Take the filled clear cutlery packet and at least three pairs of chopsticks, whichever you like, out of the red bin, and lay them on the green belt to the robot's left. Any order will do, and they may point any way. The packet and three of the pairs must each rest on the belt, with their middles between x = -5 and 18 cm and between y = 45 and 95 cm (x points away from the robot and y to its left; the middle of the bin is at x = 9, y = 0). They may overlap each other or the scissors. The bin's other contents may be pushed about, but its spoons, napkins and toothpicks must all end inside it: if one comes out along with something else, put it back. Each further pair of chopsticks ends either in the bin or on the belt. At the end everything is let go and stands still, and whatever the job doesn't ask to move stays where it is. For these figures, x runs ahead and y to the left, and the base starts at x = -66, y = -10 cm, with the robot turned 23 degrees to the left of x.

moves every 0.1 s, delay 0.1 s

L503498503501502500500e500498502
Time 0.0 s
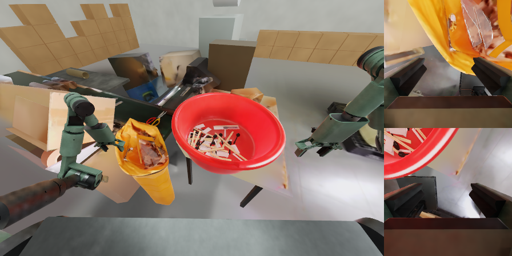C544 R617612322499600499600501501077e667585316 L390645353499600502600501499078e373622309 E500545

L511491512503507500500e500492510
L524483523505514500500e500485519
L536474530508520499500e501477527
L546468533509525499500e501469532
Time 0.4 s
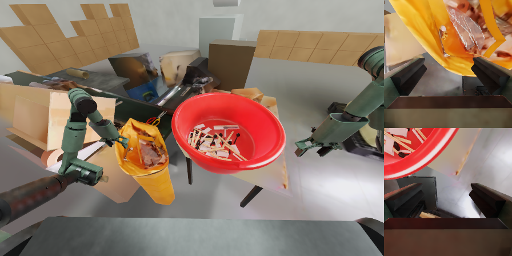C544 R617612322499600499600501501077e667585316 L398640359501600508599501483077e373617315 E500545

L555464531509529501500e501461537
L559461525509532502500e502454539
L559462517507534503500e503448538
L557465508505533504500e503442536
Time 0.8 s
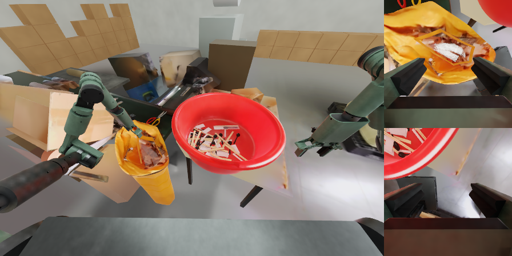C544 R617612322499600499600501501077e667585316 L423626370507598518580506441077e374600329 E500545

L552469500503532505500e503438532
L544475493501530506500e503435527
L533480487499526507500e501434522
L523484484497522507500e501435516
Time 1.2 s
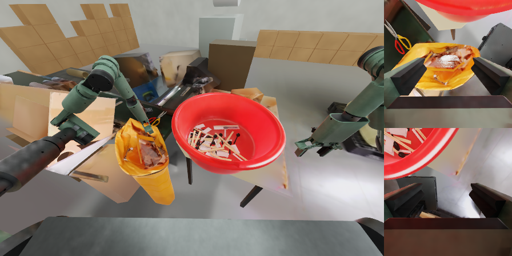C544 R617612322499600499600501501077e667585316 L443615369509598518547512412077e376578342 E500545

L515488484496517506500e500438510
L508490484495513506500e500441506
L503491486495510505500e499446502
L500491488495506503500e497452498
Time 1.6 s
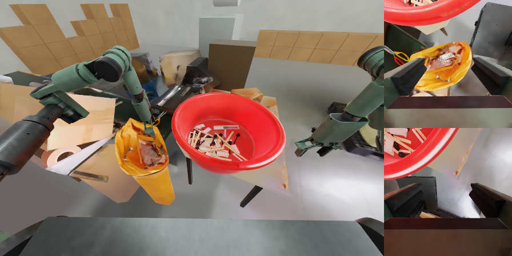C544 R617612322499600499600501501077e667585316 L451610360503600508516508402077e376549347 E500545

L498492490495503502500e497460496
L498493493496502501500e497468496
L498495496497501500500e497477496
L498496499e498487497
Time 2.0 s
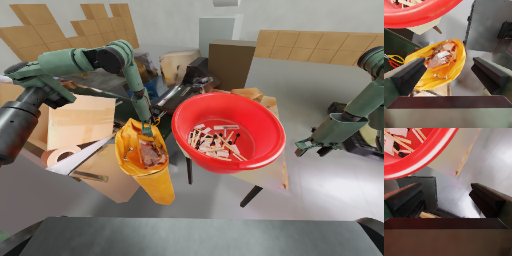C544 R617612322499600499600501501077e667585316 L451607356501600501510501400077e376534346 E500545

L498498500e500495499
L498500501
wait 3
B504497495
B508494490
B512491486
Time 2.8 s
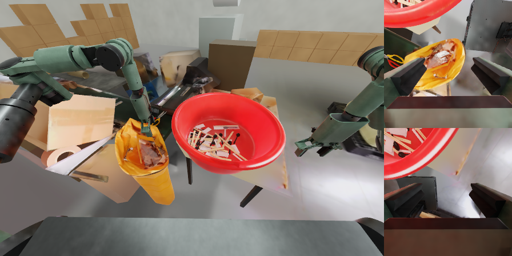C544 R617612322499600499600501500077e667585316 L451607356501600500510500400077e376531346 E500545

B514489482
B515488481
B515488481
B516488480
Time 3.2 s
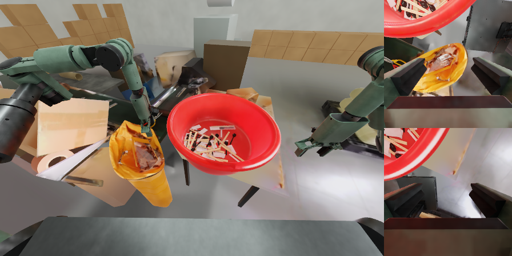C545 R615612320499600499600501500077e665584314 L449606355501600500510500400077e373530344 E500545

B516488480
B516488480
B516488480
B515488480
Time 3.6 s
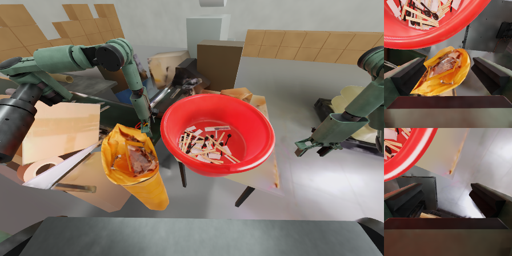C545 R617611322499600499600501501077e667584316 L451606355501600500510500401077e375530344 E500545

B515488480
B515488481
B516488481
B516488480
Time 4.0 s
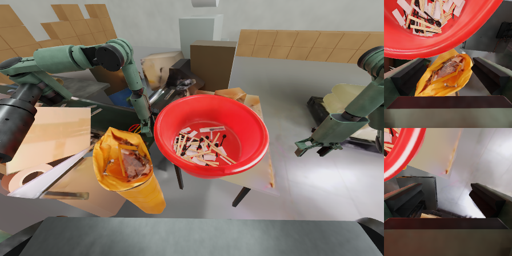C545 R615614322499600499600501500077e665586316 L449608357501600500509500400077e373532347 E500545

B516488480
B516488480
B516487480
B516487480
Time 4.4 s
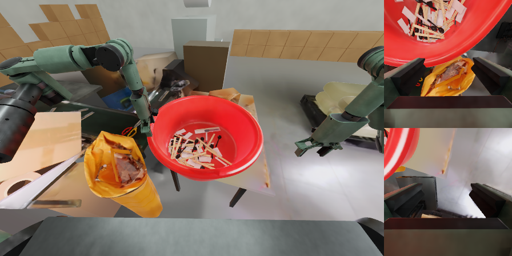C544 R615613322499600499600501500077e665585315 L449607357501600500509500400077e373531347 E500545

B516488480
B516488481
B516488480
B515488480
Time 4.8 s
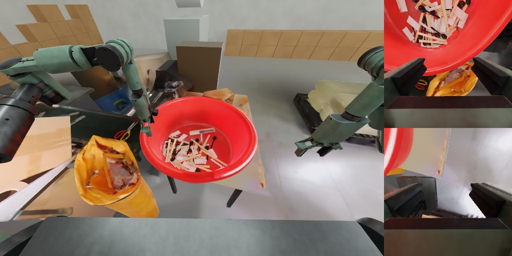C544 R614614320499600499600501498077e664587313 L448609358501600500508500400077e373533348 E500545

B515488480
B515488480
B516488480
B516488481
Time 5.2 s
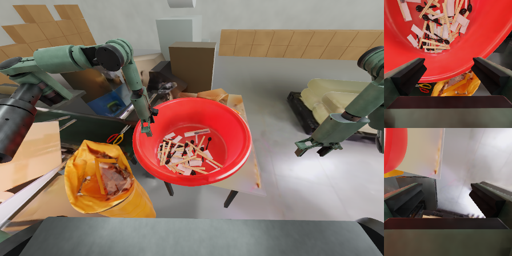C544 R615611323500600499600501501077e664584317 L448606355501600500511500401077e372530343 E500545

B516488480
B516488480
B516488480
B516488480
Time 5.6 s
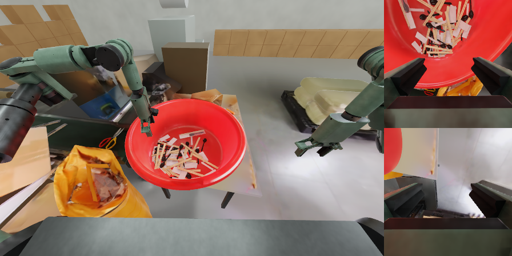C543 R615612323499600499600501500077e665585317 L449607358501600500509500400077e373531347 E500545

B516488481
B516488481
B516488480
B516488480
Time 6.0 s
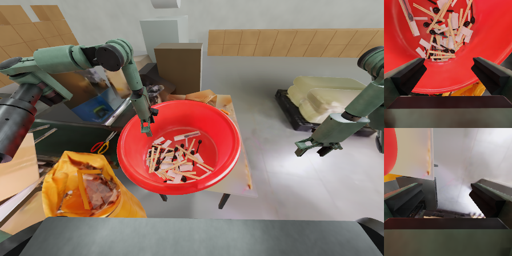C545 R618609318499600499600501500077e668582311 L452604353501600500509500400077e376528343 E500545

B516488480
B516488480
B516488480
B516488480
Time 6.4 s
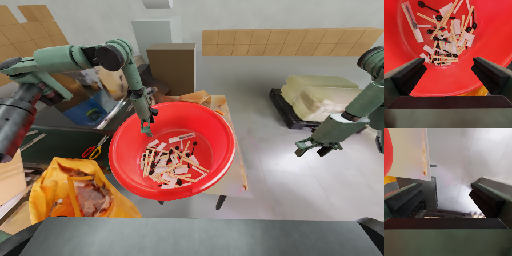C545 R617617321499600499600501500077e666589314 L451611356501600500509500400077e375535346 E500545

B516488480
B515489480
B515489480
B515489481
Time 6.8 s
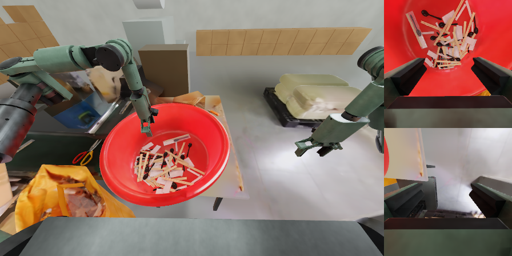C545 R616613321499600499600501501077e666586315 L450608355501600500510500401077e374532344 E500545

B516488481
B516488480
B516488480
B516488480
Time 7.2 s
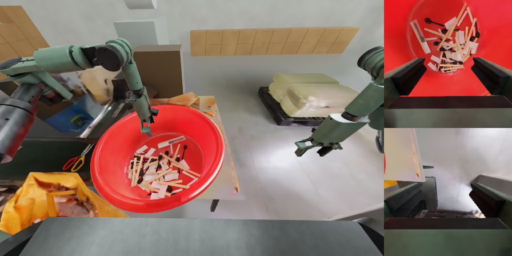C544 R618611323499600499600501501077e668584317 L451606356501600500510500401077e376530345 E500545

B516488480
B516488480
B516488480
B516488480
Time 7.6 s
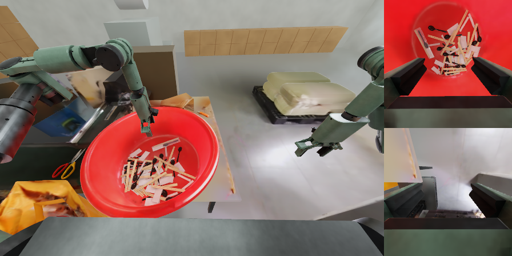C544 R616613323499600499600501501077e665585317 L449607357501600500510500401077e373531345 E500545

B516489481
B512492486
B508495491
B504497495
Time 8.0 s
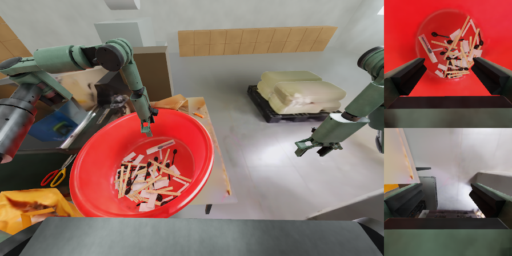C545 R616613318499600499600501499077e665586312 L450608355501600500509500400077e374532344 E500545

hold
hold
hold
hold
E758520
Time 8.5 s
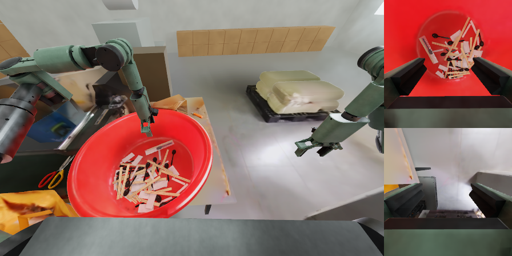C545 R616613318499600499600501499077e665586312 L450608354501600500509500400077e374532344 E500545

E758520
E711507
E641500
E569500
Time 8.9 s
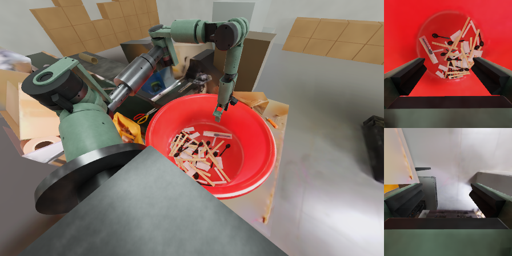C549 R643613231499600499579501439077e678585196 L532607360501600500447500415077e466531398 E538549

E516500
hold
hold
L504512506500498500490
L509525513500496500490
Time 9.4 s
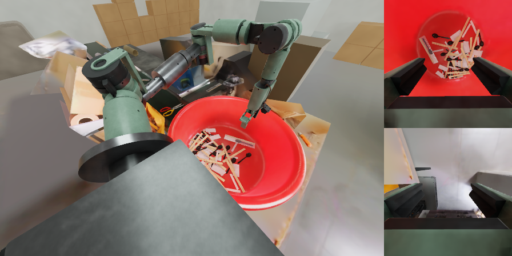C549 R642615203499600500564501423077e668587160 L563610353500600500429500429077e507534405 E551549

L513540521500493501492
L517550526500491501500
L518555528500490501500
L519556529500489500500
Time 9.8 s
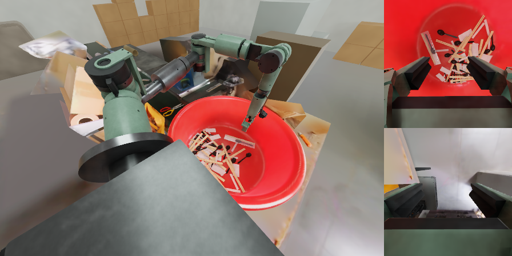C549 R642615203499600500564501423077e668587160 L570628363500600500438500421065e507543406 E551549

L519557530500489500500
L519557529500489501500
L518554528500490501500
L518552526500491500500
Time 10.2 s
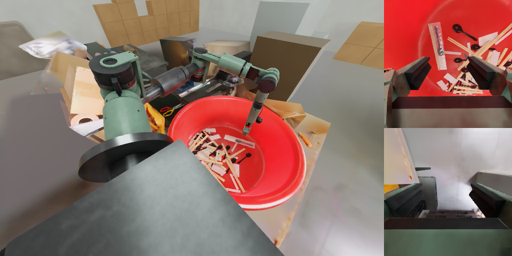C549 R642615203499600500564501423077e668587160 L578649375500600500451500413065e508555405 E551549

L514542520500493500500
L509531515500495500500
L505516507
L501504501
